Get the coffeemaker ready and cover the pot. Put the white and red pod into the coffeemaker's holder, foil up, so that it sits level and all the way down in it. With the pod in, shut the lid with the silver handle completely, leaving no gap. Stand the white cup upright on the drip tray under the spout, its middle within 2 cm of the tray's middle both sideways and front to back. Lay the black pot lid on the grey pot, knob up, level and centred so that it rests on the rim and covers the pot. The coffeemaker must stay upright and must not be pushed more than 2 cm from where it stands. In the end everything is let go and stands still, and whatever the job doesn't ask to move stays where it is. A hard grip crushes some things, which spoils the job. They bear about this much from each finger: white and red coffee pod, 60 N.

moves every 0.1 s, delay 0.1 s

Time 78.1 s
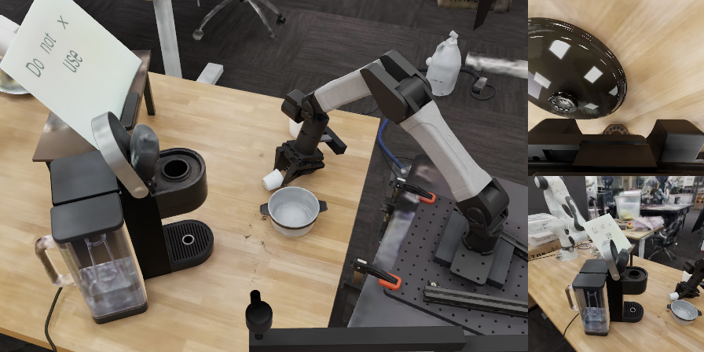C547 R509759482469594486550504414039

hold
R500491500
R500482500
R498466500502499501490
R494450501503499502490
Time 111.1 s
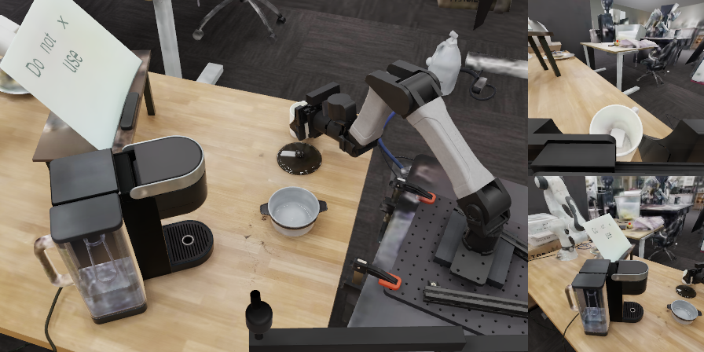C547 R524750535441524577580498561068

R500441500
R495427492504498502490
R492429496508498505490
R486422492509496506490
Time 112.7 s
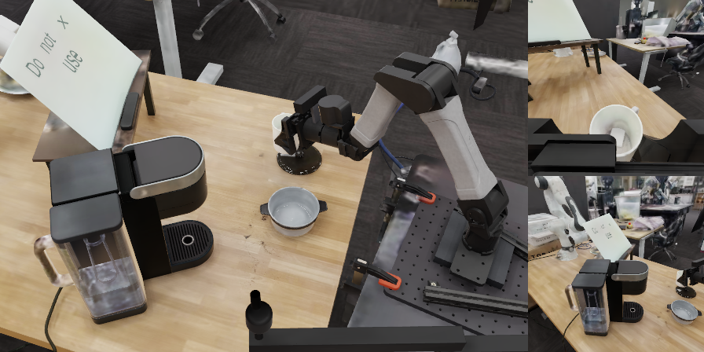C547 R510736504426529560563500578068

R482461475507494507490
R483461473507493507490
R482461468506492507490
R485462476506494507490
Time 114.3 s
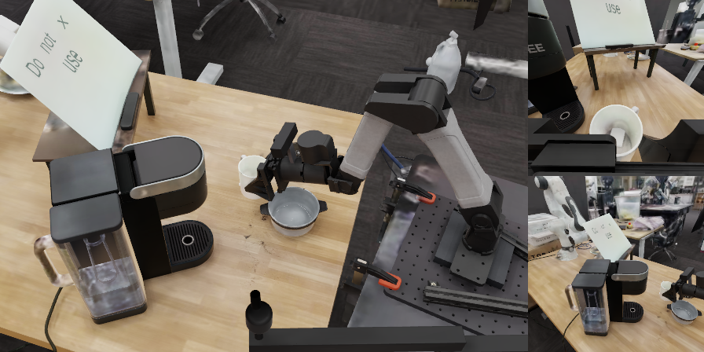C547 R489733462409526532533499594068

R485469475504495508490
R483471474503495508490
R480474469503494508490
R483474477503496508490
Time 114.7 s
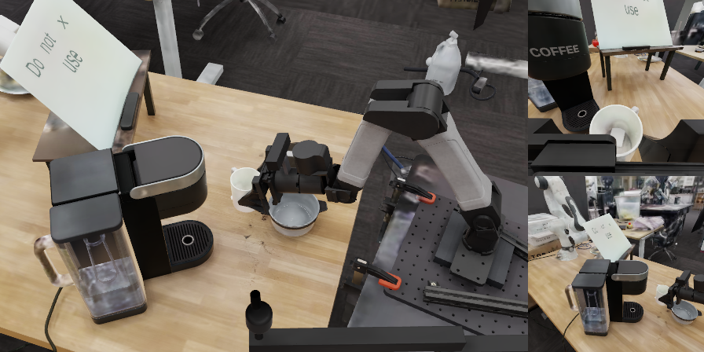C547 R485732451406525524525499597068

R481476476503496508490
R478481475503496508490
R475484472503495508490
R480486478502496506490
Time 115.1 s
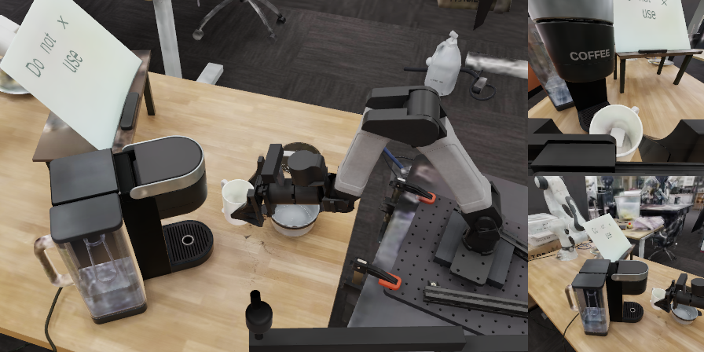C547 R480731441404522517517499599068

R477489481502496505490
R470489483502497506490
R470489485502497506490
R466493490502498505490
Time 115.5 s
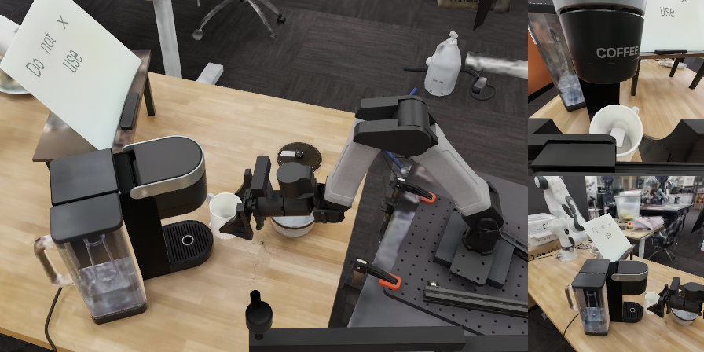C547 R474733434403521511511499599068

R462495498501500505490
R470491504501501506490
R474492506501501506490
R476494505501501505490
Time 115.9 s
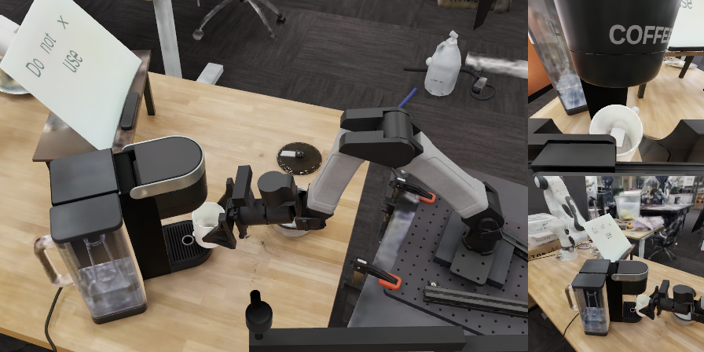C547 R464737430403521508508499600068

R479493505501501505490
R482494505501502505490
R483493505501502505490
R482493505501501505490
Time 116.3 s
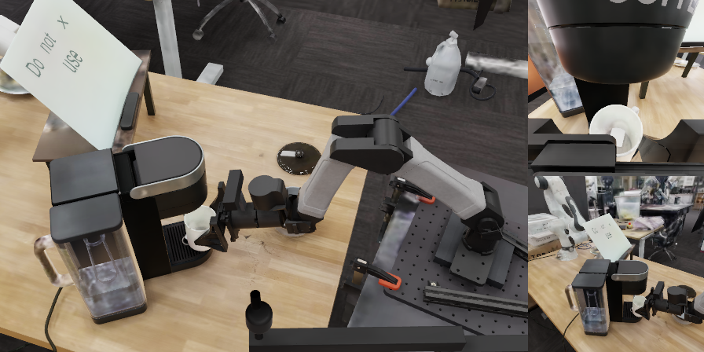C547 R460741431403521508508499600068

R486490504501501505490
R487489504501501505490
R489491504501502504490
R490494504501502504490
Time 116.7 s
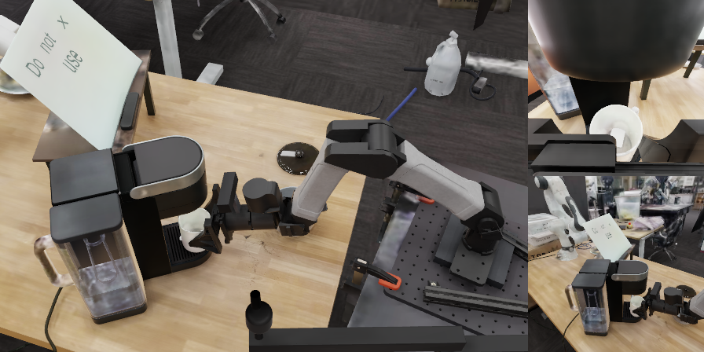C547 R457743431402520508508499600068

R491496504501501503490
R492499503501501503490
R494499503
R497499503
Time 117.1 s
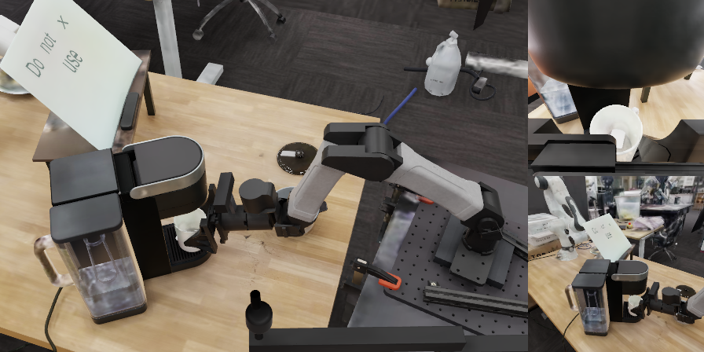C547 R454743432402518508508499600068

R499499503
R499499503
R499499502
R499499503
R500499502
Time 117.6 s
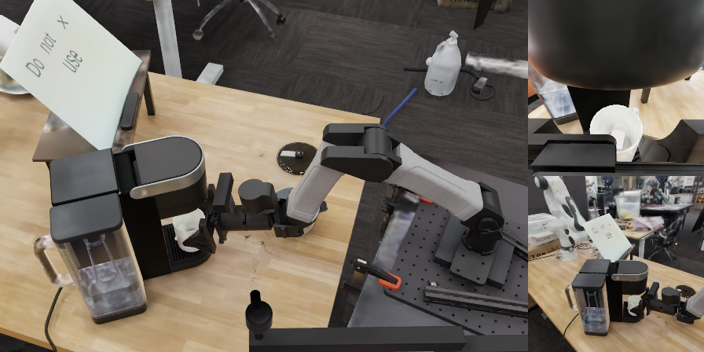C547 R453743432402517508508498600068

R500499502
R500499502
R500499502
R500499502
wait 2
R500499501500501500514
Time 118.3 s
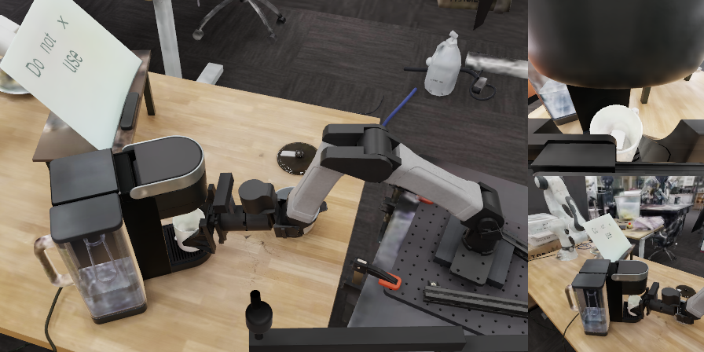C547 R453743432402517509508498600068

R500499501500501500507
R500499501500501500507
hold
R500499498
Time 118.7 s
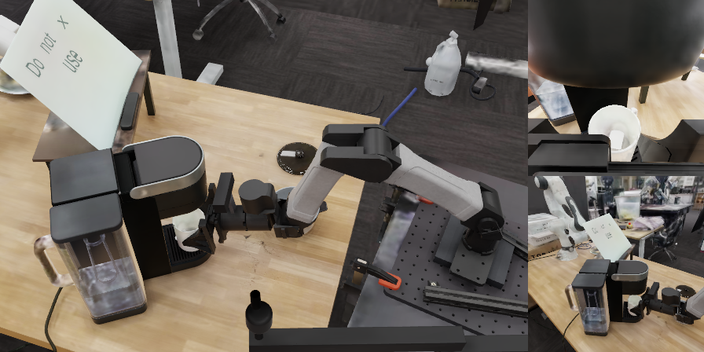C547 R453743433402517510510498599073

R500499498
R506497497
R513494496
R524491495
R533487494
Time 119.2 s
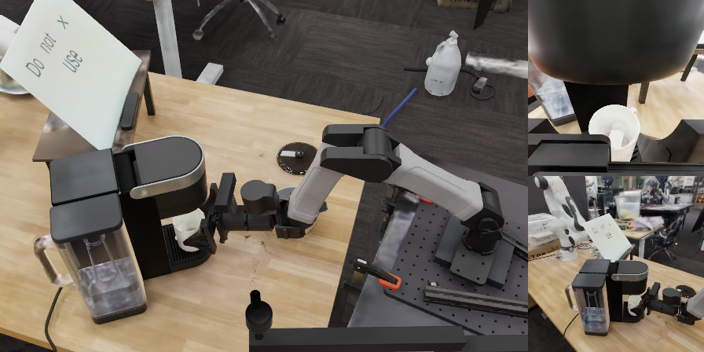C547 R455744432402517510510498599073

R536465493
R536446494501499504500
R539435501499501502500
R543434508498503499500
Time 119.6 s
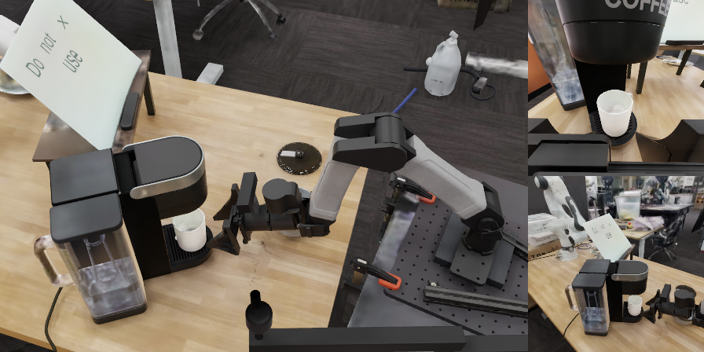C547 R468740431403520510510498599073

R541452518495505494500
R538470529494507492500
R533486530493507491500
R534495528491507489500
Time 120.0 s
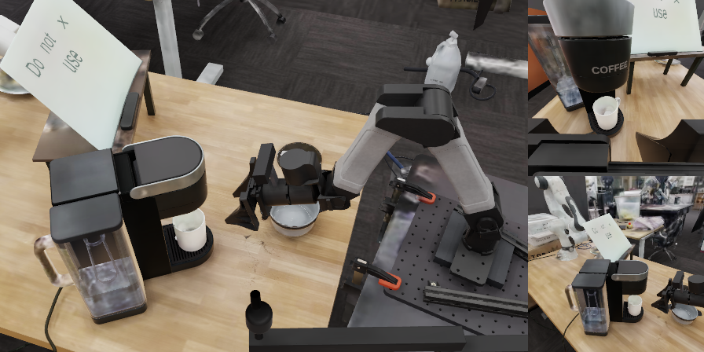C547 R480727437406529516516500599073

R534495526490507488500
R528490523491506492500
R526487524492506493500
R527489525491506491500
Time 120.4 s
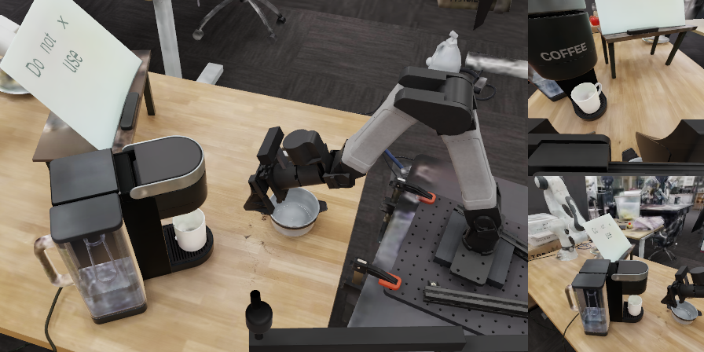C547 R490730448414547522527503596073

R522487523492506493500
R516481528493506496500
R514479531493506495500
R512480528494506496500
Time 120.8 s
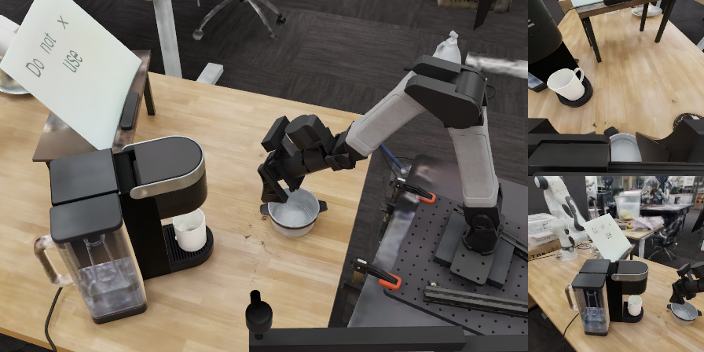C547 R500734455425561524535506594073

R512482531494506496500
R513485531494506494500
R511488529494506494500
R511494532494506493500
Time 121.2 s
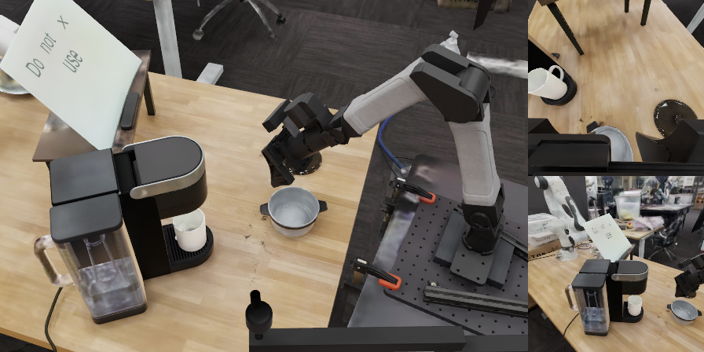C547 R507733467437573525545509589073

R514504533493506490500
R515510529493505489500
R516512531493505489500
R515511533493506488500
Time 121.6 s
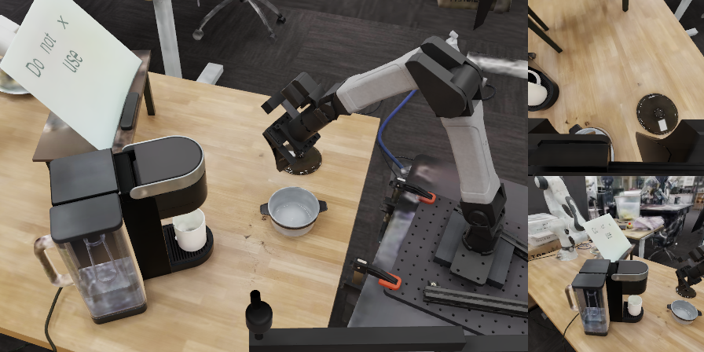C547 R512733478449582524554509584073

R513509533494506490500
R514510536494506489500
R515510534494506489500
R513510534495506490500
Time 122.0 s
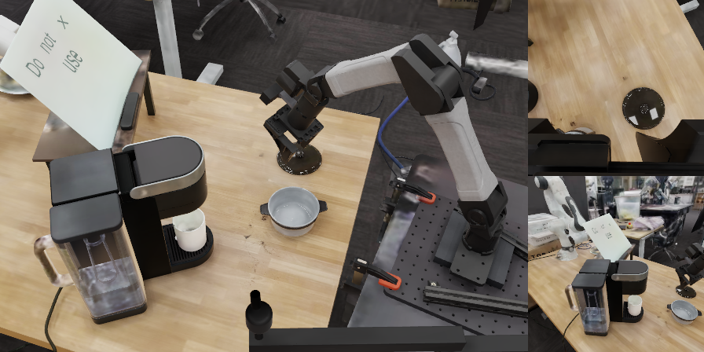C547 R516737488463591519561508579073

R511507523498504493500
R509506519498504494500
R509505515497503493500
R508506517497503494500
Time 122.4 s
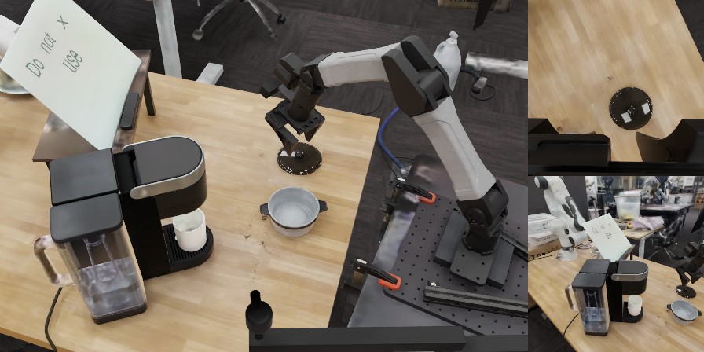C547 R519739496472594517565506575073

R510507517498503495500
R510507514498503495500
R509506511498503495500
R508505510498502496500
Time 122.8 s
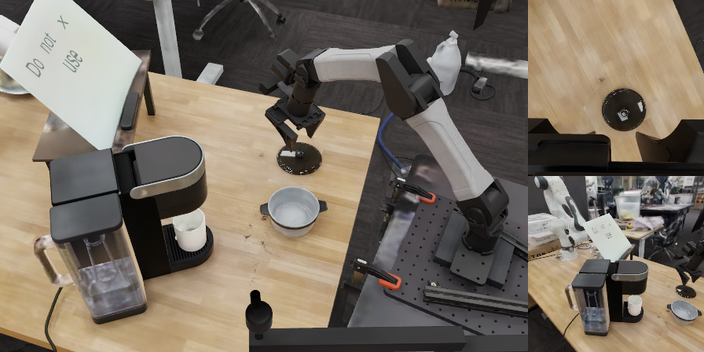C547 R521741501477596516568504573073

R508505509498502496500
R508505510498502496500
R507505508499502497500
R506505505
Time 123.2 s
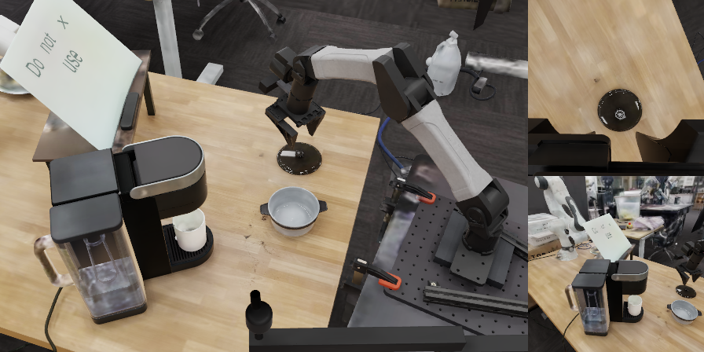C547 R522741503481597515569503572073

R506504502
R505503501
R505503501
R505503501
R505503501
R504502501
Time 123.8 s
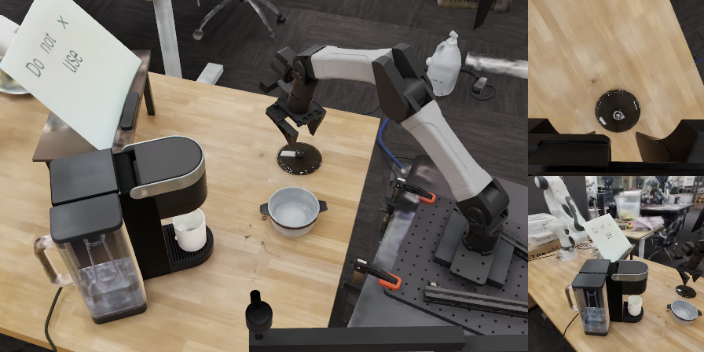C547 R523742504482597515570502571073

R502501500
hold
hold
hold
R497511502500500500469
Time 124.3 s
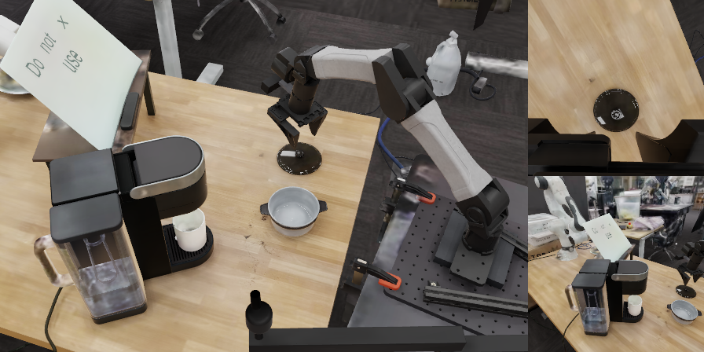C547 R523742504483597514570502571073

R496520505500500500469
R496520504500500500482
R497521503
R496516505
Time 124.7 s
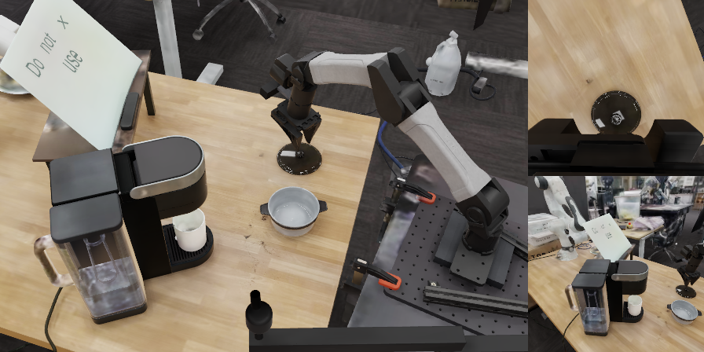C547 R523748505484598513570502571042

R495514506
R496513505
R497510505
R497508504
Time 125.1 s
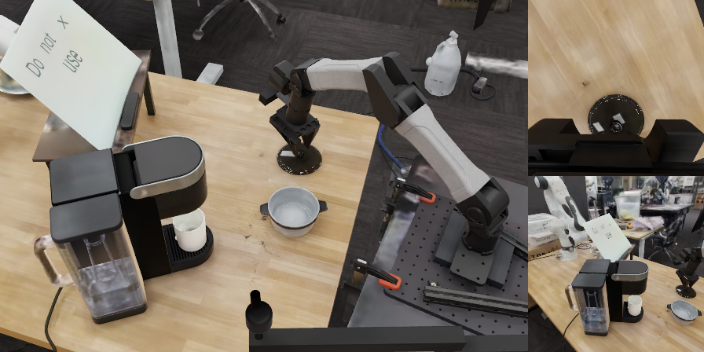C547 R522753506484598513570502571042

R497507504
R497508504
R498509503
R499508502
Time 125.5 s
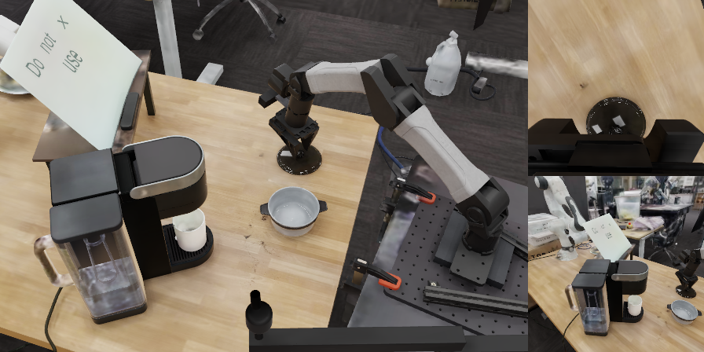C547 R522756506483598514570502571042

R499505502
R499503501
R500502501
R500502501
R500502501
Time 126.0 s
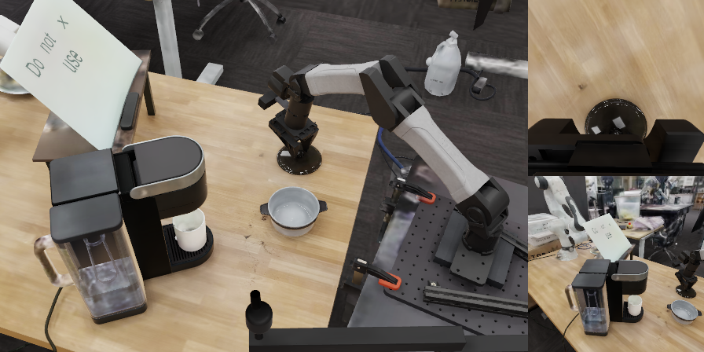C547 R522757506483598514570502571042

R500502501
R501502500
hold
R501502499
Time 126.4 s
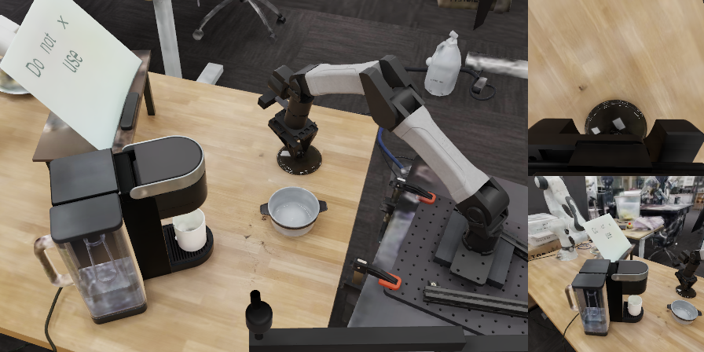C547 R521757507482597515570502571042

R502502499
R502502499
R502502499
R501502498
R501502498
R501502498
R501502498
R501501498
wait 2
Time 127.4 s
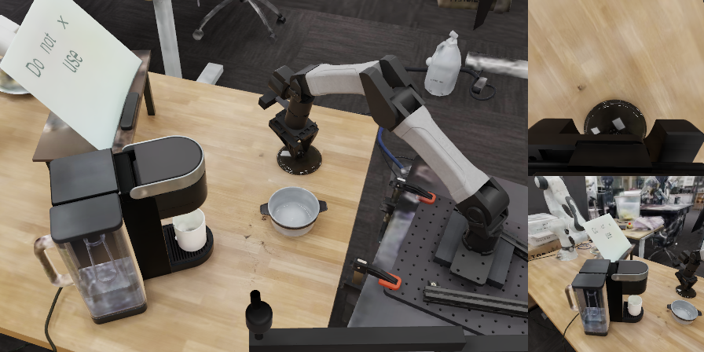C547 R522757507483597514570502571042

hold
hold
R499500500500500500466
R499499500500500500466
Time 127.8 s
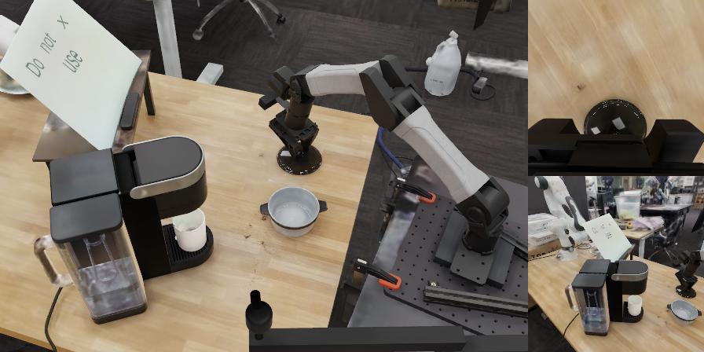C547 R522758507483597514570502571035

R499499500500500500480
R499500500500500500486
R499500500500500500486
R499500500500500500486
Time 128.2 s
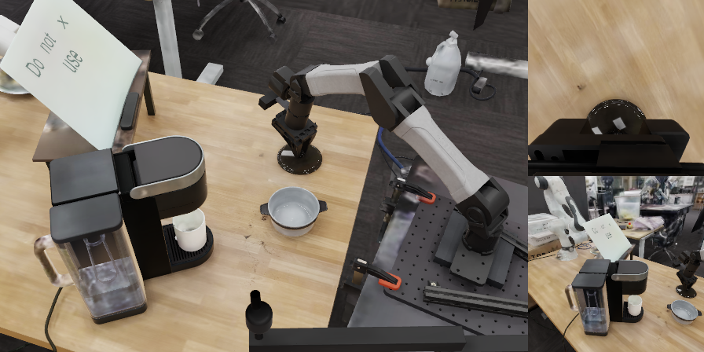C547 R522758507483597514570502571022

R499499500
hold
R499488500
R499476500
R498455502
R494436506503500503490
R486424501506497505490
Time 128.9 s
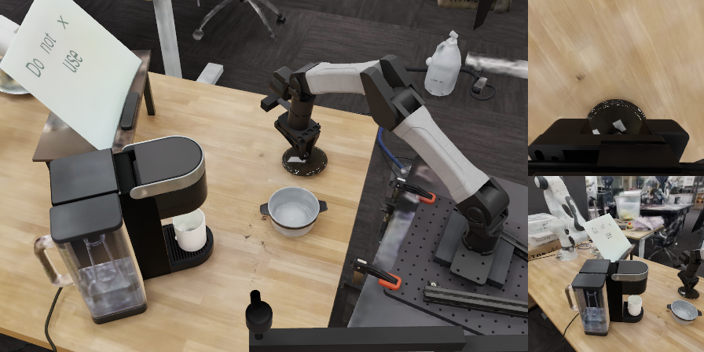C547 R525755503489599508570502571022

R480417493508495508490
R480429496509495508490
R480445484508493508490
R486465470505491505490
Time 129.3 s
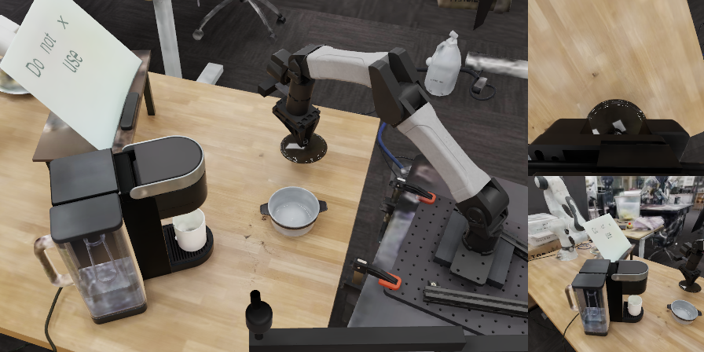C547 R522740501486598510568502573022

R492478461503490503490
R491480458502490503490
R490476459503489504490
R488472462504490506490
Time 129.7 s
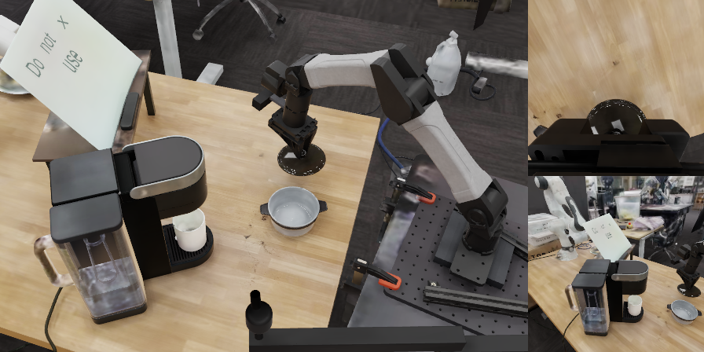C547 R521741488487599508561502580022

R487471462504490506490
R488473461504490506490
R489476461503490506490
R490478461503490506490
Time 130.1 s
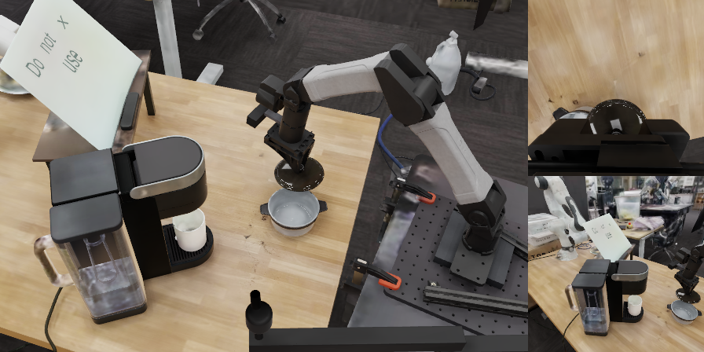C547 R519740474485599507551502586022

R490478464503491506490
R490477469503492506490
R490477474503494506490
R492477485503496506490
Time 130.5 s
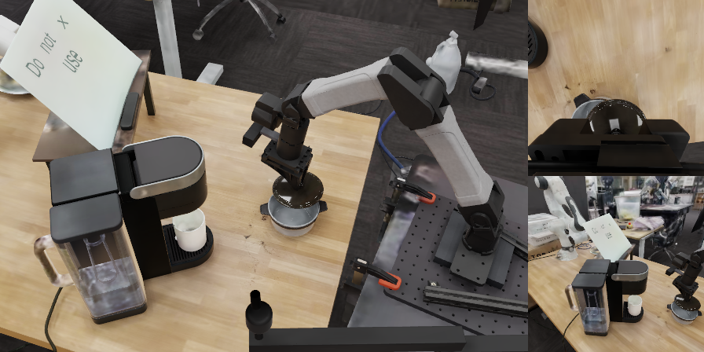C547 R517740461484599505542502591022

R493481489502497506490
R493483491502498506490
R493485490502498506490
R493484489502498506490
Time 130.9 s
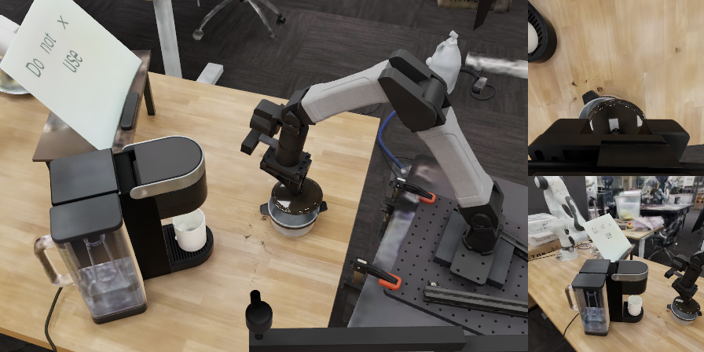C547 R517740458484599505539502592022

R493483490502498506490
R493482491502498506490
R492482492502499506490
R492482492502499506490
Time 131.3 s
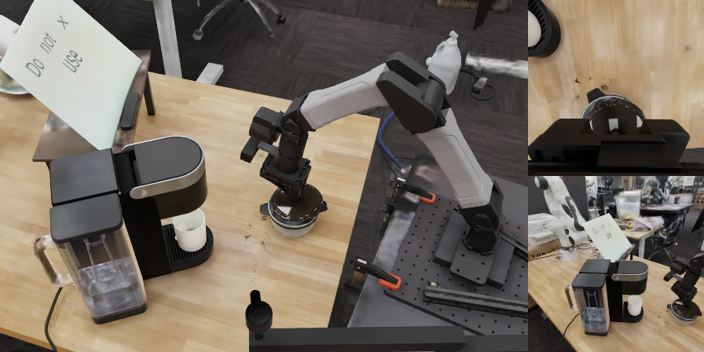C547 R517743455484599504536502593022

R492481495502499507490
R493480497502500506490
R493479499502501506490
R493478499502501506490
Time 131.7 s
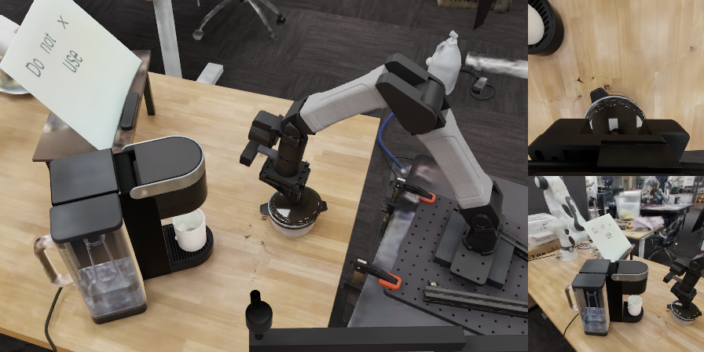C547 R516743453484599504535502594022

R493478499502501506490
R493478499502501506490
R493480499502500506490
R495487499501500504490
R498495499
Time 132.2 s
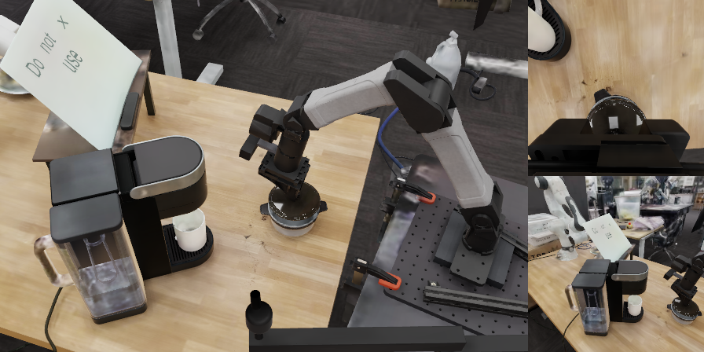C547 R515738453479598506535502594022

hold
R501502499
R501502499
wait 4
R500503500
R501505500
R501509500
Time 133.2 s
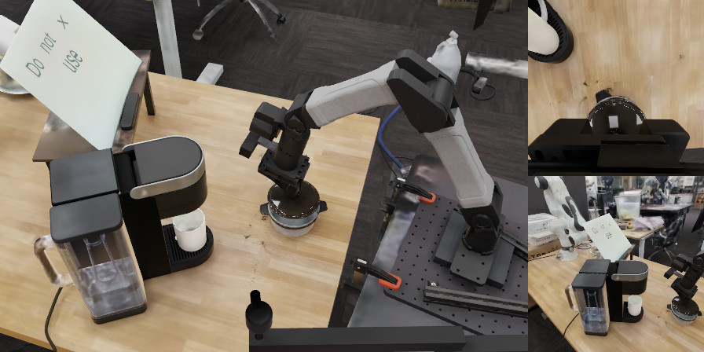C547 R514737453478597506536502593022

R502511500
R502512500
R502513500
R503515499
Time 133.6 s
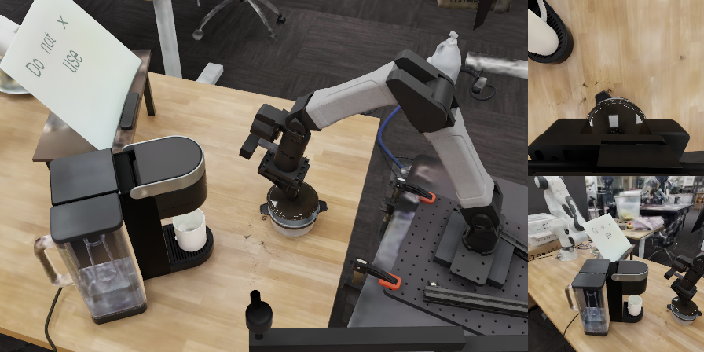C547 R514739453477597507536502593022

R504517499
R505516499499500497490
R504515499499500497490
R504514499499500497490
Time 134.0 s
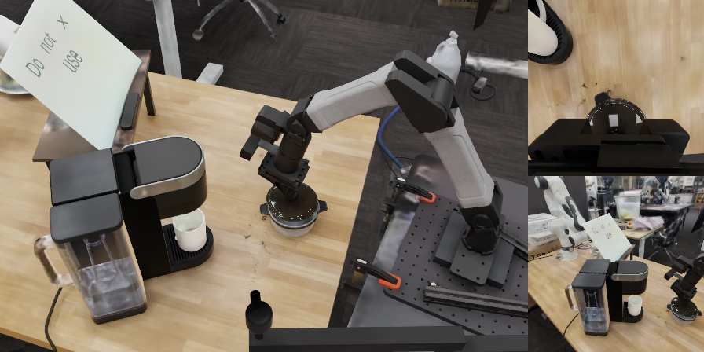C547 R514740453476597507536502593022

R504514499499500496490
R505514498499500496490
R505513498499500496490
R504511498499500497490
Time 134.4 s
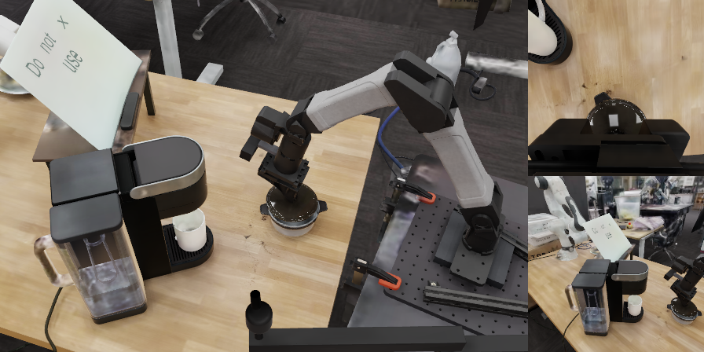C547 R514740453476597507536502593022

R502507499
R501503499
hold
hold
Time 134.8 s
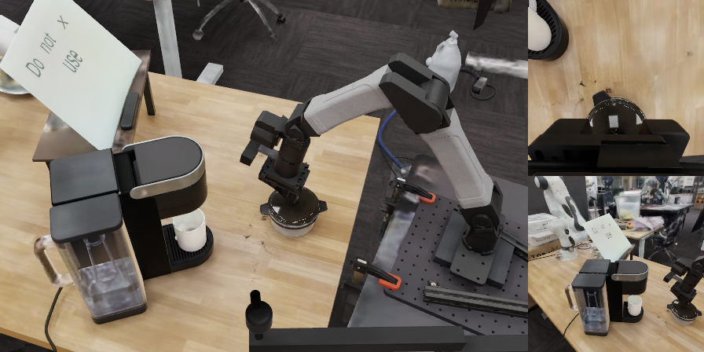C547 R515743453479597506536502593022

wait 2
R500500501500500500529
R500500501500500500529
R500500501500500500523
hold
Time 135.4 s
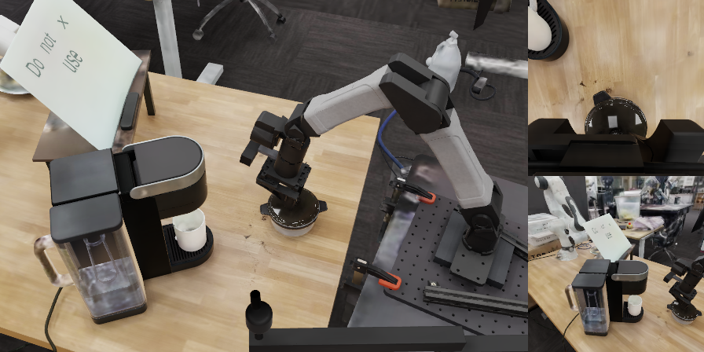C547 R515743453479597506536502593048

hold
hold
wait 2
R500491500
R500483500
